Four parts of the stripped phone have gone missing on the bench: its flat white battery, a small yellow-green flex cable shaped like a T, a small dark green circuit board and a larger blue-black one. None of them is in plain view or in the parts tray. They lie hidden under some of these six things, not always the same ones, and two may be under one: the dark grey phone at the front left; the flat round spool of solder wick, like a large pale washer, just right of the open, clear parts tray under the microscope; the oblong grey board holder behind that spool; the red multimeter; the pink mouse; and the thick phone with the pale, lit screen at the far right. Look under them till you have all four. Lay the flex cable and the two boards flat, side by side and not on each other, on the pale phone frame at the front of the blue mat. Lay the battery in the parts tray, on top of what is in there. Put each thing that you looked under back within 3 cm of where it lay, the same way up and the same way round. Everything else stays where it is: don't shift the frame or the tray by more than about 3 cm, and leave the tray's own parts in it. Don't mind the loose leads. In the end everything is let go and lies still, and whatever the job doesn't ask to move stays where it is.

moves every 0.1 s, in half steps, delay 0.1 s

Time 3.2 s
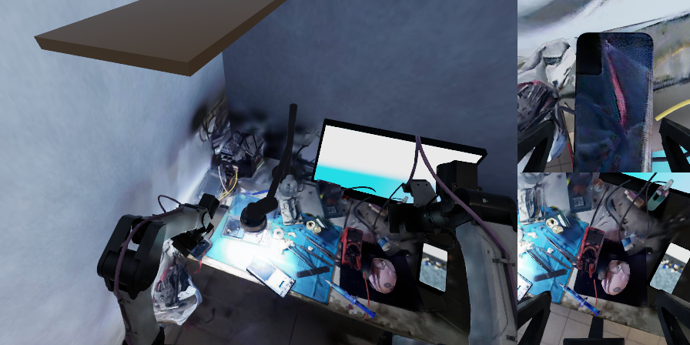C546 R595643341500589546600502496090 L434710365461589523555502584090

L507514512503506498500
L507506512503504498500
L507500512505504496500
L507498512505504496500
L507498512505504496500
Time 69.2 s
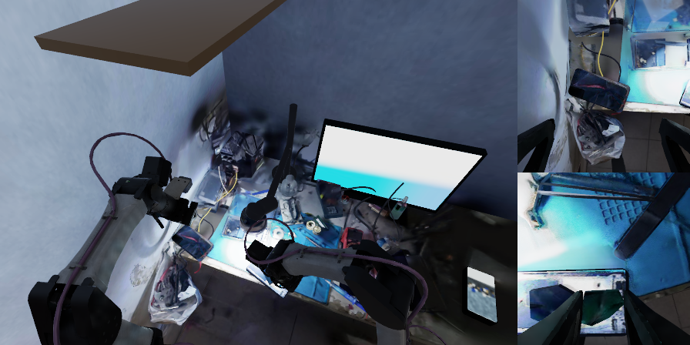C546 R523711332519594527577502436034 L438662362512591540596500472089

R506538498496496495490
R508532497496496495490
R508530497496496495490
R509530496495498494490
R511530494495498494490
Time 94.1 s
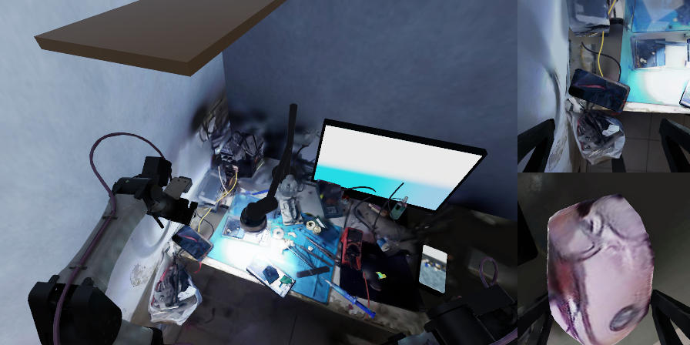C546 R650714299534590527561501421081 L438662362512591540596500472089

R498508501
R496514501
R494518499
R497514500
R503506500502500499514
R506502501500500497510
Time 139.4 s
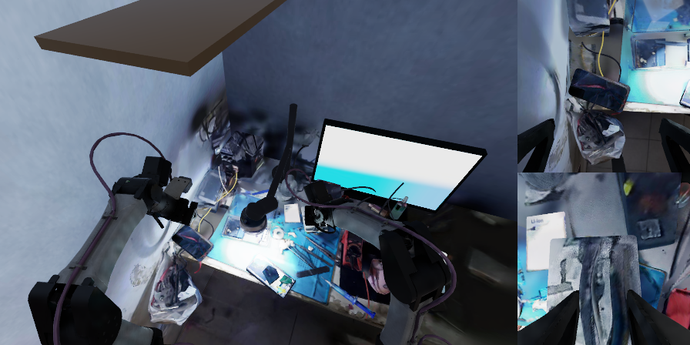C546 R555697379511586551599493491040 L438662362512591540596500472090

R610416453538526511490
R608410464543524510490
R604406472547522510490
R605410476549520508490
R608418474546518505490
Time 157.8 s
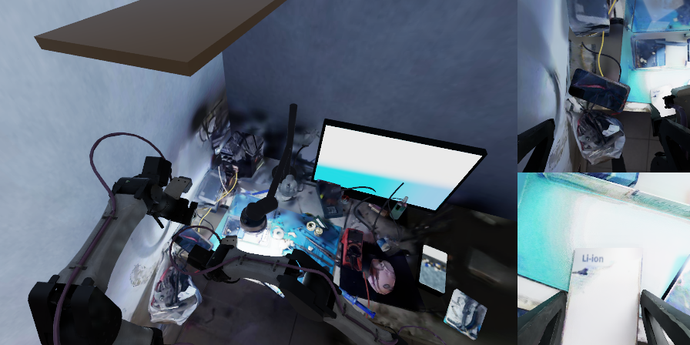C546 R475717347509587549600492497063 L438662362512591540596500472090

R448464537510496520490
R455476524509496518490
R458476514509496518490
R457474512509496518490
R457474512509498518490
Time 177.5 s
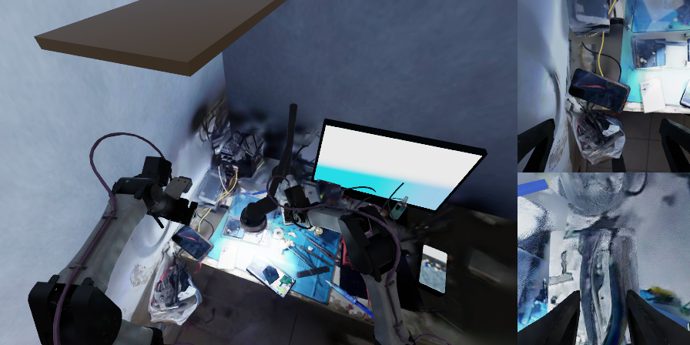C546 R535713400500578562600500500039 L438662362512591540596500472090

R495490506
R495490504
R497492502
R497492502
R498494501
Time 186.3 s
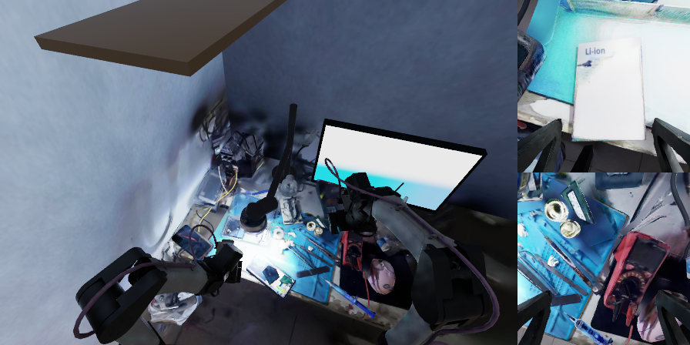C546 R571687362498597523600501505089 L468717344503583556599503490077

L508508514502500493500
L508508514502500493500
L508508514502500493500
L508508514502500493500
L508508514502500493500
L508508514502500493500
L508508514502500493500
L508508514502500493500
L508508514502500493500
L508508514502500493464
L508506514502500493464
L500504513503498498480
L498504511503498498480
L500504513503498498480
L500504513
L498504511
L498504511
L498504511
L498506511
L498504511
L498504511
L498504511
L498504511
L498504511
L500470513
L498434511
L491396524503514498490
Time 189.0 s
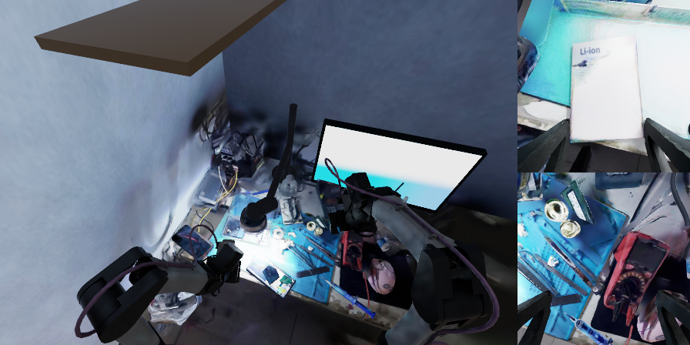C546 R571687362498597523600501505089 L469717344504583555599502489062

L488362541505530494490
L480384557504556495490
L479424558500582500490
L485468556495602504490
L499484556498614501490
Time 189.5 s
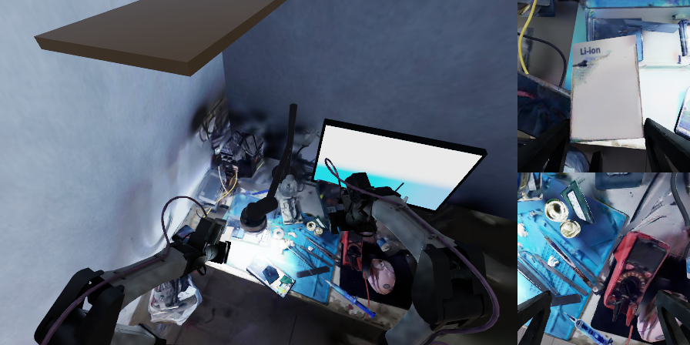C546 R571687362498597523600501505089 L462698354516582554596501471062

L518486561502622496490
L528484561506624491490
L535482564508624487490
L537482560508624487490
L540486553506620485490
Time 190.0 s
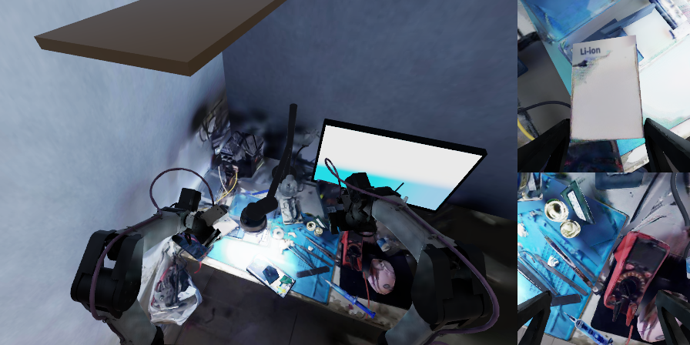C546 R571687362498597523600501505089 L460700370541586530559499419062

L539488546504618485490
L537492530499608486490
L533494518496596485490
L526496498492578486490
L526496488489562486490
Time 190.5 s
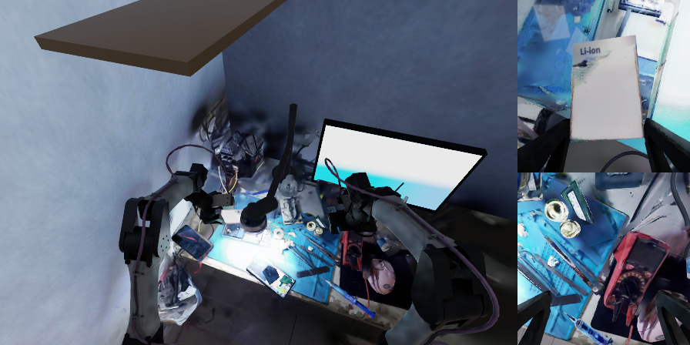C546 R571687362498597523600501505089 L466703387551586502499503400062

L521502474486542485490
L516508471488526484490
L514502469488514484490
L516492478491508484490
L515488484492504486490
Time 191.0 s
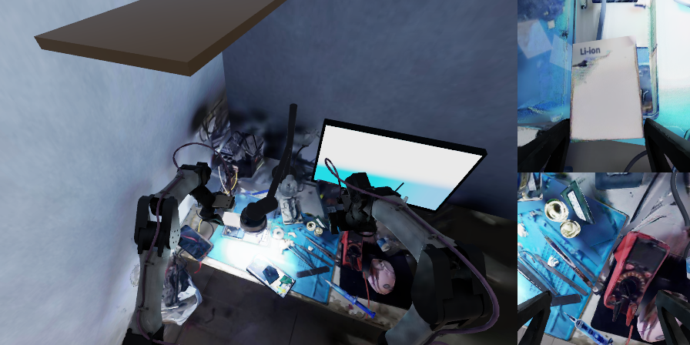C546 R571687362498597523600501505089 L466706387550586489477501403062

L516488485492502486490
L515488486492500486490
L516488488492500486490
L514490489493500488490
L510492493494500489490
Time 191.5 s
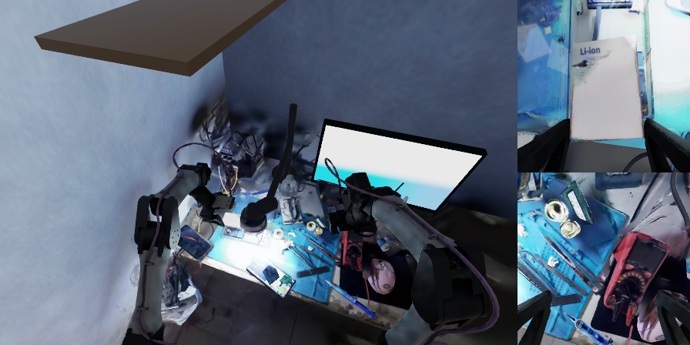C546 R571687362498597523600501505089 L467706386552584486476499403062

L506494498498500494490
L504494502
L502496503
L500498503
hold
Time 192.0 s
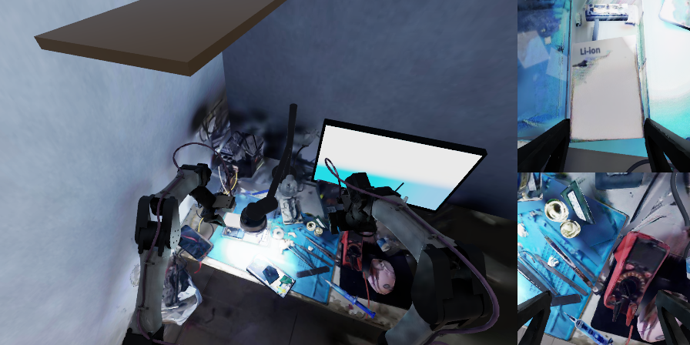C546 R571687362498597523600501505089 L469705385556582485475498403062

hold
L509514498
L521528494
L521538494
L516542495
L510536503
L502536506
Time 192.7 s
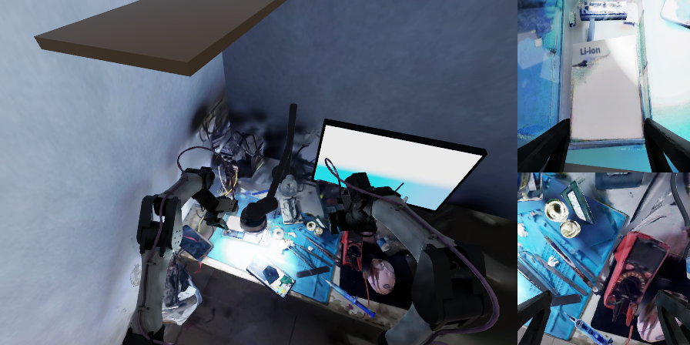C546 R571687362498597523600501505089 L471709383555582484474498403062

L501530504
L501522502
L501516502
L500512500
L499512498
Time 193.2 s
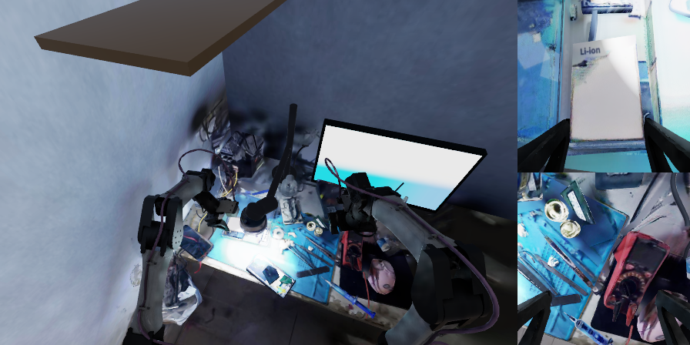C546 R571687362498597523600501505089 L471711384556582485475499403062

L500512497
L500510497
L500506500
hold
hold
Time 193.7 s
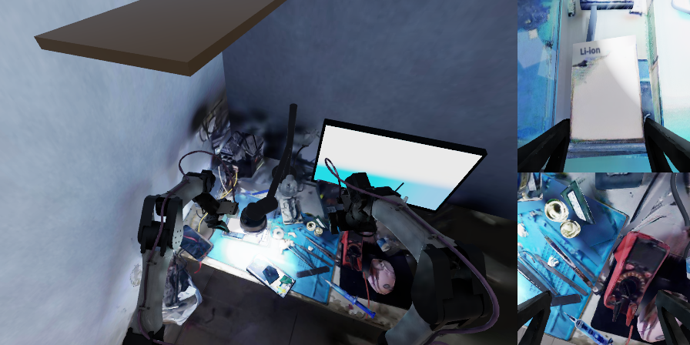C546 R571687362498597523600501505089 L471713384556582485476499403062

hold
hold
hold
L500498500500498500514
L500498500500498500510
L500498500500498500508
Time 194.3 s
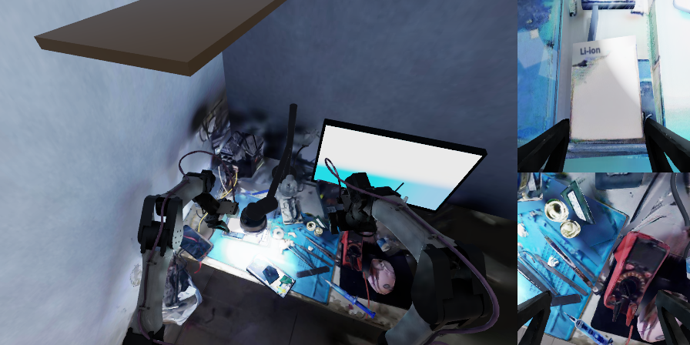C546 R571687362498597523600501505089 L471713384556582485476499403068

L500494503
L500494503
L500494503
L500494503
L500494503
L501494502
L501494502
L500494503
L501494502
L500494503
L501494502
L501494502
L500460503
L500426500
L491380494500494500500
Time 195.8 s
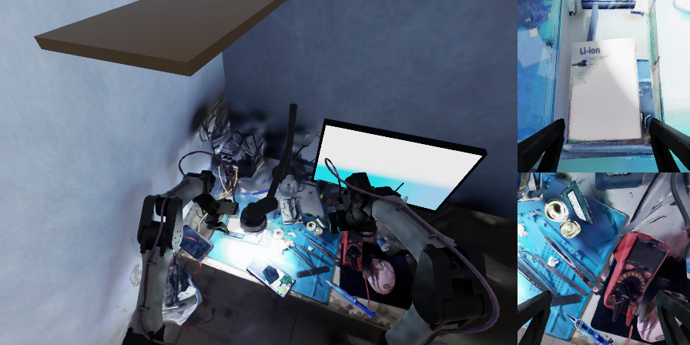C546 R571687362498597523600501505089 L471712384556582485477498403072

L482346486500484500500
L456362461499460508509
L434396439495440516509
L412450429490424527514
L402488449492416539510
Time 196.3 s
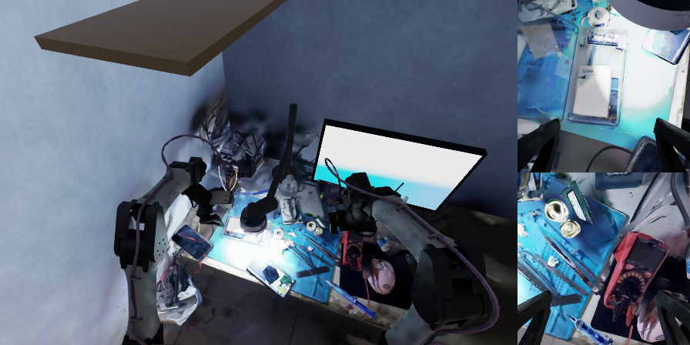C546 R571687362498597523600501505089 L467687375555583496493500400082

L400512463491412544506
L399516469489410548500
L409514479491422542500
L419508486491434534500
L442508499495456524500
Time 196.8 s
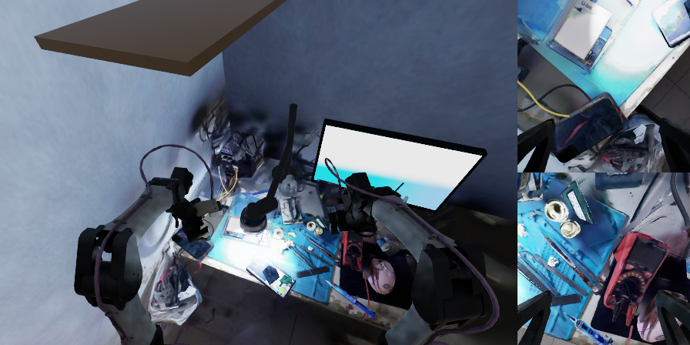C546 R571687362498597523600501505089 L452686363533594510539496408089

L459510506498472517500
L472510506498484511500
L478506507499488508500
L480504510500492507500
L482504509500494507500
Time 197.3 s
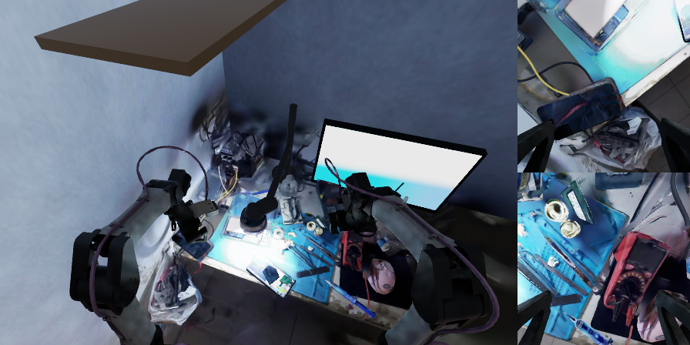C546 R571687362498597523600501505089 L448686362525596512551497414089

L484502509502496506500
L490502507
L495502506
L498502504
hold
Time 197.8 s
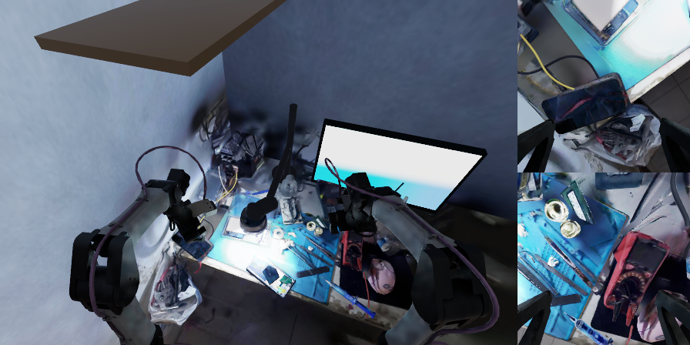C546 R571687362498597523600501505089 L446687363522597513554499416089

hold
hold
hold
hold
hold
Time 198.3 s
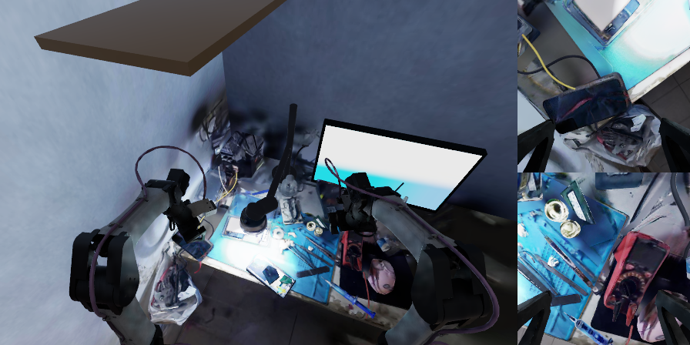C546 R571687362498597523600501505089 L446687363522597513554500416089

hold
hold
hold
hold
hold
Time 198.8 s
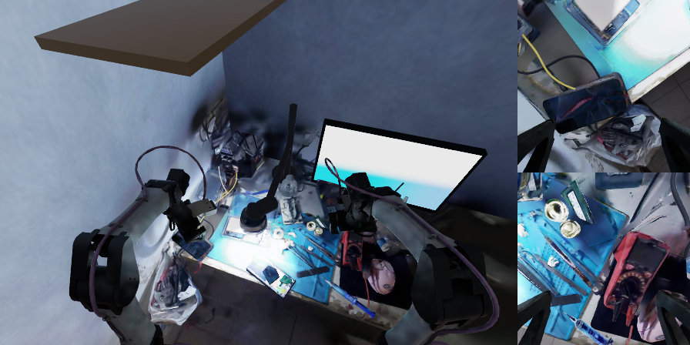C546 R571687362498597523600501505089 L446687363522597513554500416089

hold
hold
hold
hold
hold
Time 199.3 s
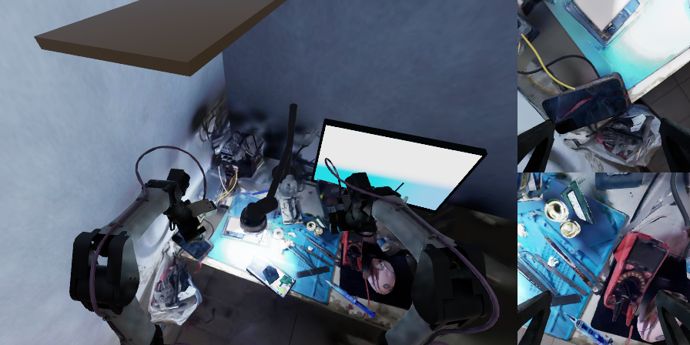C546 R571687362498597523600501505089 L446687363522597513554499416089

done
